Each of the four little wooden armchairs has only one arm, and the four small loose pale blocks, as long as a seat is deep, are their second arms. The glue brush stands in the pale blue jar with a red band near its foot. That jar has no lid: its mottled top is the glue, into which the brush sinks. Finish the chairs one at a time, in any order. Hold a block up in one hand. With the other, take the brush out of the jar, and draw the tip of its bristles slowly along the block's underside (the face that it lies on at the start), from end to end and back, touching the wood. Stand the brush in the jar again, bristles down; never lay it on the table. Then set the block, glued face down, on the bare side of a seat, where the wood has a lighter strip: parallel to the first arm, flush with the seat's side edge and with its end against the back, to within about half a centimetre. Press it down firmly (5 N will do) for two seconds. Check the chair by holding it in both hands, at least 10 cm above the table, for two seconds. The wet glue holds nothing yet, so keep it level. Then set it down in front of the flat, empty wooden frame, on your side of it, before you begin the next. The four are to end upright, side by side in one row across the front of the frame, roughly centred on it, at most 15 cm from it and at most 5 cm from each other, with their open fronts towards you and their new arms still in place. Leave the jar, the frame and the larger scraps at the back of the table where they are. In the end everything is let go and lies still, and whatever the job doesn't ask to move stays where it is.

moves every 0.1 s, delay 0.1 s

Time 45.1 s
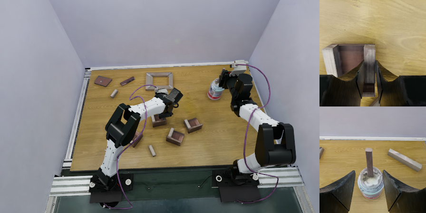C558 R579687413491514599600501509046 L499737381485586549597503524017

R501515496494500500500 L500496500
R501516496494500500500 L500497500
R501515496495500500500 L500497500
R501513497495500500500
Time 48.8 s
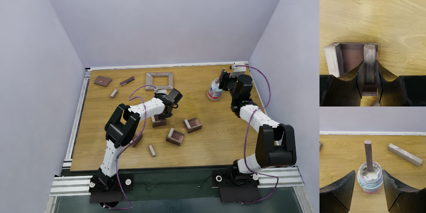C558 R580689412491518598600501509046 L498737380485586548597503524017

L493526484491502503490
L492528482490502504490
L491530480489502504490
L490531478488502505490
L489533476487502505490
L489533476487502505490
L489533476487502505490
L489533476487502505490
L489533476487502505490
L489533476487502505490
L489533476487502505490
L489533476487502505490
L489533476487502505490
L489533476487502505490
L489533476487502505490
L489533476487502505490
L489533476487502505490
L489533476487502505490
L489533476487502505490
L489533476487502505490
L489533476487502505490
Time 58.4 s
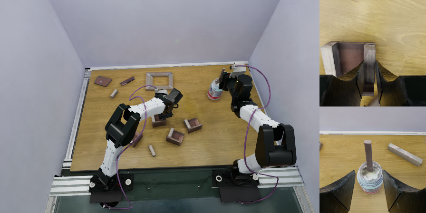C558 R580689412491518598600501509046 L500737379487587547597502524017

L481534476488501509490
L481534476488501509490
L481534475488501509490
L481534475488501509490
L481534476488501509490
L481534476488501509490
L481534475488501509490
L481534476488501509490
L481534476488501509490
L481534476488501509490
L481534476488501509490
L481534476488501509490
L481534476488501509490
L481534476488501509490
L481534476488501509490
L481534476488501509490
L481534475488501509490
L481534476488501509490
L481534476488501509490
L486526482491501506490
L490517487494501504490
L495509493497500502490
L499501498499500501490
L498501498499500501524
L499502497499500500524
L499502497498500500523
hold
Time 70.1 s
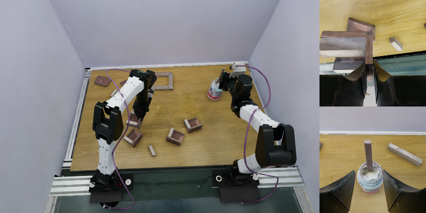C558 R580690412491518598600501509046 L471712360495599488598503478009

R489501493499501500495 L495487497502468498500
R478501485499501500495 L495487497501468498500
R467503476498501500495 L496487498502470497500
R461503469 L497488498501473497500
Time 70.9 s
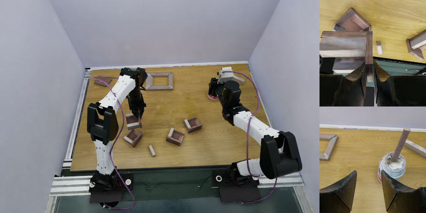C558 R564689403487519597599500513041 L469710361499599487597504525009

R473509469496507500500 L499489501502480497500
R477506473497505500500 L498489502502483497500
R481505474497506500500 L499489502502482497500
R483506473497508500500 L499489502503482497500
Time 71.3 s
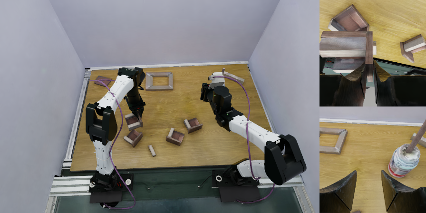C558 R553690395487521597599500513041 L468709362501599487592504540009

R476507469497507500500 L500488502503480497500
R479507473497506500500 L499488502503483497500
R484507474497507500500 L499489503503483497500
R485506474497508500500 L500490503502482497500
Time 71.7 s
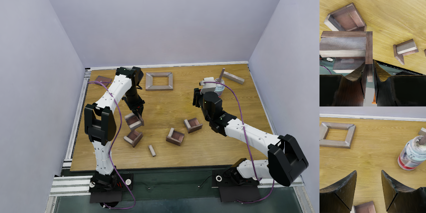C558 R543691388487523597599500513041 L468709363502599488586505552009

R478505471497508500500 L500489504503480497500
R480503475498506500500 L500489503503483497500
R482501478498507500500 L500489504503483497500
R480500479498508500500 L500489504503482497500
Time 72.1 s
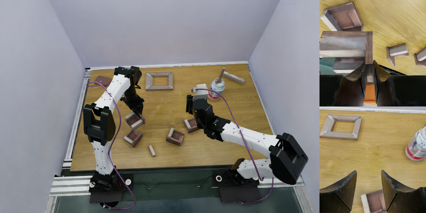C558 R535693379489526596599500512041 L468708364503599489576505564009

R474501476498508499500 L500489505503480497500
R478502479498507499500 L499489505503483497500
R481503479498507499500 L499489505503482497500
R482503479498508499500 L500489505503482497500
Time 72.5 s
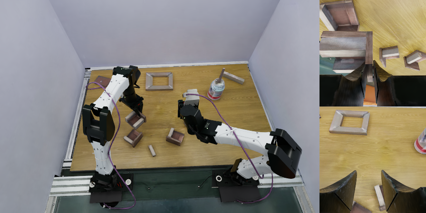C558 R525694372489528596599500511041 L468708366504599489566505575009

R475501475498508499500 L500488506503480497500
R479501477499506498500 L500488505503483497500
R482503478499507498500 L500488506503482497500
R484503478499508497500 L500487507504481497500
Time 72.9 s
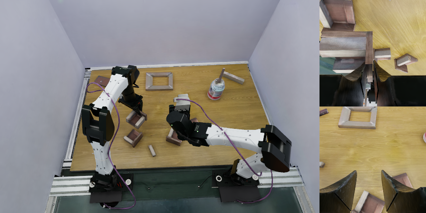C558 R515694364490530595599502510041 L469707367505599490555506584009

R477502475499508497500 L500487508504480497500
R483502478500506497500 L500487507504483497500
R484504480500506497500 L500487507504483497500
R484504484501507496500 L500488508504481497500
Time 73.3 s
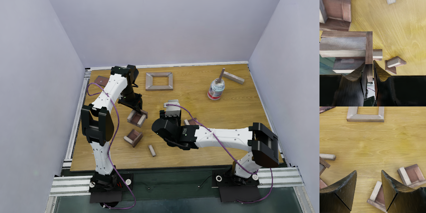C558 R505695358491532594600503509041 L469707369505599491543506590009

R474502484501507496500 L500488509504479496500
R481501485502506496500 L500488508504483496500
R484503489502505495500 L499488508504483496500
R487502496503505495500 L499490507504484497500
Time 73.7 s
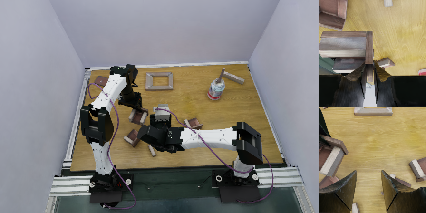C558 R494697352493535593600503507041 L469707371507600493528505596009

R482499500503505496500 L499490506504484497500
R483500500504504496500 L499490506503485497500
R488500498504504495500 L499490504503487497500
R496497497504503495500 L498490503503490497500
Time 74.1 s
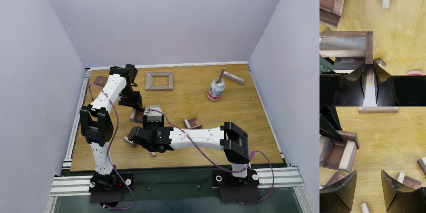C558 R486699353495536593600503505041 L469707372507600494516505599009

R498496498504503495500 L498490504503490497500
R500496499504503495500 L498490504503491497500
R498496499505503495500 L498490504503491497500
R498497499505503495500 L498490504504491497500
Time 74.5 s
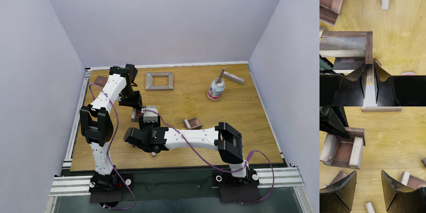C558 R483700352495536593600503504041 L469707373507600494510505599009

R498497499505503495500 L498490504504491497500
R498496499504502495500 L498490504504491497500
R499495499504502495500 L497490503503492497500
R502495498504502495500 L497490501503493497500
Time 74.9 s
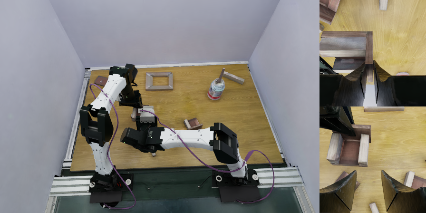C558 R480700353495536593600503504041 L469707374507600495504504600009

R505496498504502495500 L497490501503495497500
R506496498504502495500 L498490500503496497500
R507496498505502495500 L498490500503497497500
R507496498505502495500 L498490500503497497500
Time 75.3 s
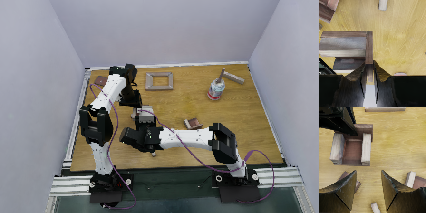C558 R479700353495536593600503504041 L469707375507600495501505600009

R507496498505502495500 L498490500503497497500
R506496498504502495500 L498490500503498497500
R506496498504502495500 L498490500503498497500
R506497498504502496500 L498490500503498497500
R506496499504502496500 L498490500503498497500
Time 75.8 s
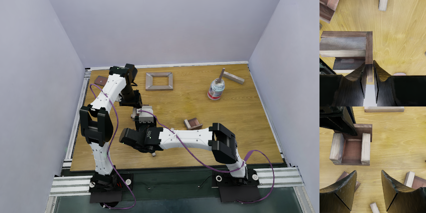C558 R479700352496536593600502504041 L469707375507600495501505600009

R505496499504502497500 L498490500503498497500
R505496499503502497500 L498490500503498497500
R505497499503502497500 L498491500503498497500
R505497499503502497500 L499494499502498498500
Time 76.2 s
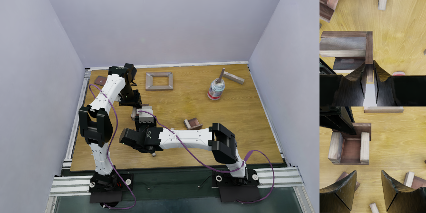C558 R479700352496535594600502503041 L469705375508600497500503600009

R505496499503502497500 L500498499
R504496499503502497500
R504496499503502497500 L501502500
R504496499503502497500 L501502500
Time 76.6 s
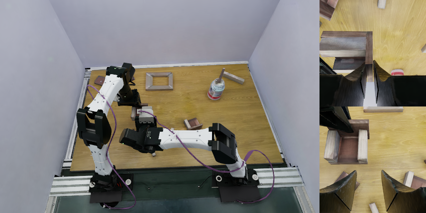C558 R479700352497535593600501503041 L468703374509600498499502600009

R504496499503502497500 L501502500
R504496499503501497500 L501502500
R504496499504501497500 L501502500
R504496499504501497500 L501502500
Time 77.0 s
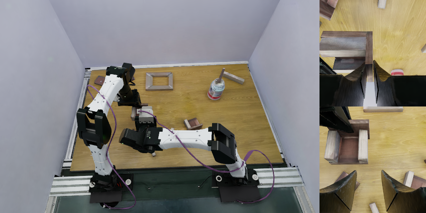C558 R479700352497535593600501503041 L468704374510600498499502600009

R504496499504501497500 L501502500
R505497499503501497500
R505497499503501497500
R506497500503501496500
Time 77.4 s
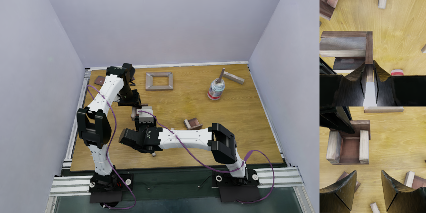C558 R479700352496535594600502503041 L468704374510600498498502600009

R506497500503501496500
R502497504503501497500
R499498508503501497500
R495499517503500498500
R492501521503500498500
R493500521
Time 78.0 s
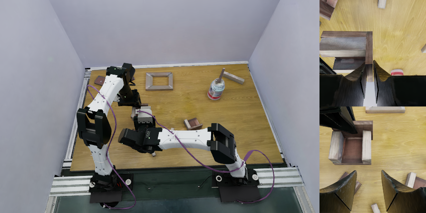C558 R478700353495534594600502504041 L468704374510599498498502600009

R497502522
R497503518
R498502516
R499504515
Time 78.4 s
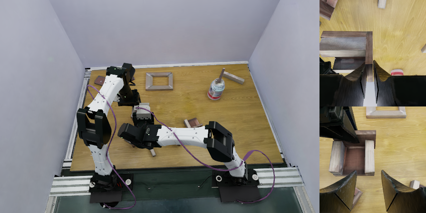C558 R476701359496532595600502503041 L468704374510599498498502600009

R500506512
R501509511
R501511510499499497500
R502512511498499497500
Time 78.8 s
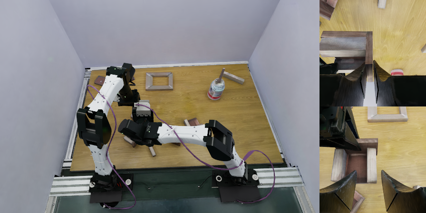C558 R475700362496531595600503503041 L468704374510599498498502600009

R503513509498499497500
R504512507498500496500
R504512503498500496500
R503511501498499496500
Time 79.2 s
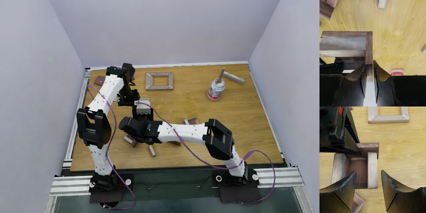C558 R475700364496531595600504503041 L468704374510599498498502600009

R503509501499499496500
R503508501499500497500
R504508501499500497500
R504509501499500497500
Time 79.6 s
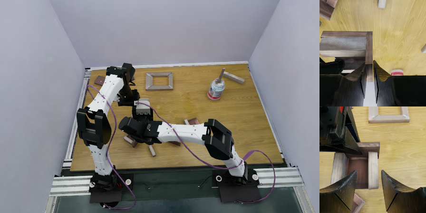C558 R475701365495532595600503504041 L468704374510599498498502600009

R504509501499500497500
R504509501498500497500
R505509501498500496500
R505509501498500496500
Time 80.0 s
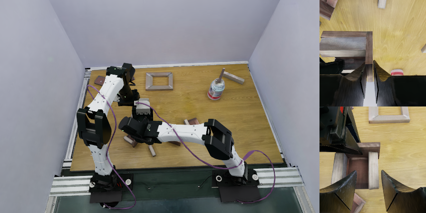C558 R475701365495531595600504504041 L468704374510599498498502600009

R505509501498500496500
R505509501498500496500
R505509501498500496500
R505508501499500496500
R504507501499500497500
R503505500
R502504500
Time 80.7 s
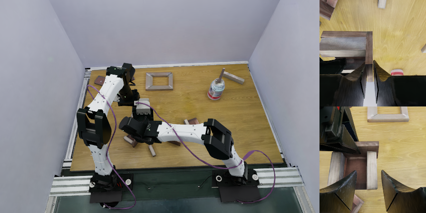C558 R475702365496532595600502504041 L468704374510599498498502600009

R502504499
R502504499
R502504499
R502503500
R502504499
R502503500
R502503500
R502503500500500498495
R502503500500500499495
R502503500500500498490
R502503500500500499490
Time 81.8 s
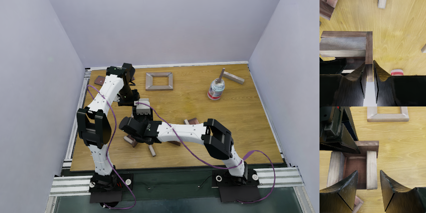C558 R475702365496533594600502504035 L468704374510599498498502600009

R502501500500500499490
R501501500500500499490
R501501500500500499490
R501500500500500500490
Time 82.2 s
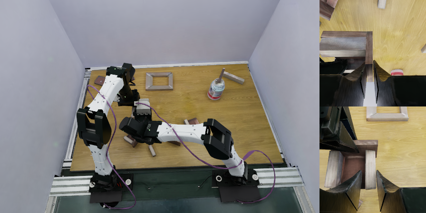C558 R476703365497533594600500504022 L468704374509600498498502600009

R499500500500500501490
R498499499500500501492
R498499499500500501495
R498499499500500501495
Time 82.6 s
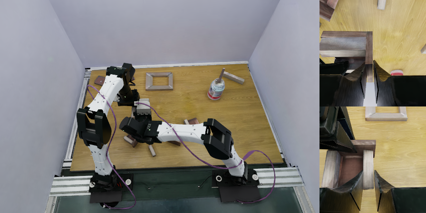C558 R476703365497533594600500503017 L468704374509600498498502600009

R498499499500500501505
hold
hold
R498499499
R498499499
R498499500
R498499500
R498499500
R498499500
R498499500
R498499500
R498499500
R498499500
R498499500
R498499500
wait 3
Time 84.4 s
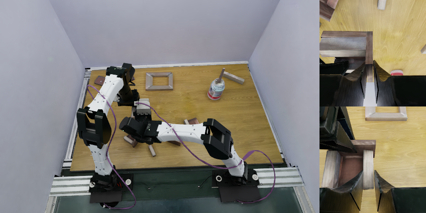C558 R476703365497533594600499503017 L468704374509600498498502600009

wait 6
L500499500500500500528
L500499500500500500528
L498500501501500501522
R501494500 L494501503502500504500
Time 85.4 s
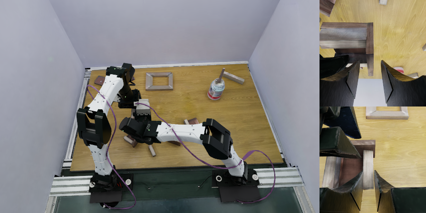C558 R476704365497534594600499504016 L469704374513599497498503600035

R502492500 L492502503502500505500
R502493501 L491502503502500505500
R502493501 L491502503502500506500
R502493501 L491488503503500502508
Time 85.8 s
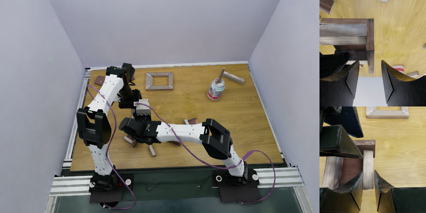C558 R476705365496534594600499504016 L470703374515599497498503600036

R502493500 L491473503504500498508
R502493501 L491469504505500498506
R502493501 L477469504508507501500
R503493501 L464476501510514504500
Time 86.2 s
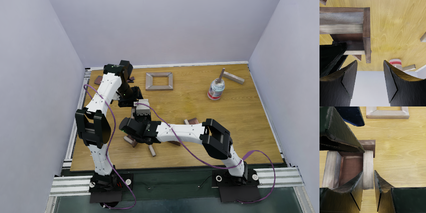C558 R476705365496534594600499504016 L471698375521598500497501600044

R502493500 L452483501513521508500
R502493500 L446485502516525511500
R502493501 L446487502518528513500
R503493501 L446490503518529515500
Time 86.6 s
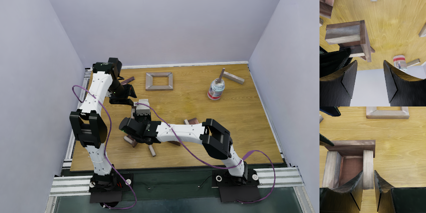C558 R475705365496534594600499504016 L461695376522598504511494599044

R503493501 L448496505518530516500
R502493501 L449501509518530517500
R504494504 L453505512517530517500
R506495508 L457506515517530518500
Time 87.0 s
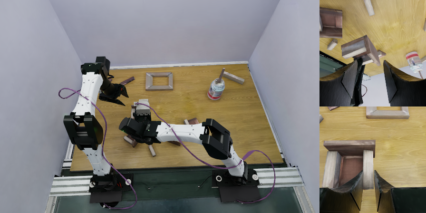C558 R475705365496534594600500504016 L450693376519598512535482592044

R510497515 L461508519517530518500
R515500523 L464510521517529518500
R522505532501501498500 L467513524516529517500
R525504537501501497500 L468515526516529517500
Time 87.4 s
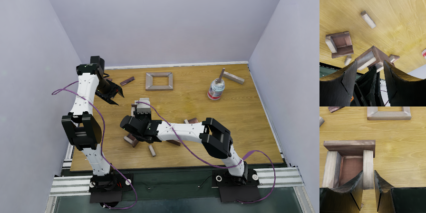C558 R476706368496534594600501504016 L443695380516597520559474576044

R524502538 L470518529515529517500
R522500537 L472522531514528517500
R520503534 L474525532513528517500
R518505533502499500500 L475524532513528517500
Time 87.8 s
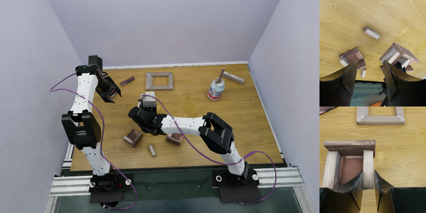C558 R483711380499535594600499501016 L439699385515595528579471555044

R515508529 L475522533514528516500
R512512527 L475521534515528516500
R509521521 L476521534515528515500
R507529517 L477521533514528515500
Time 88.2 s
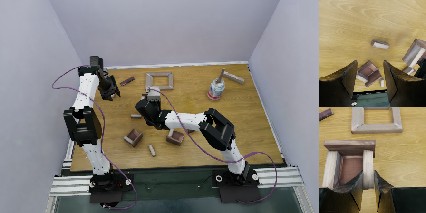C558 R486713390499533594600501501016 L436705391515593533592474530044

R505532512500499497500 L478521534514528514500
R503530510 L478520534514528514500
R502527508 L478520535515527514500
R502525508 L478519535515527514500
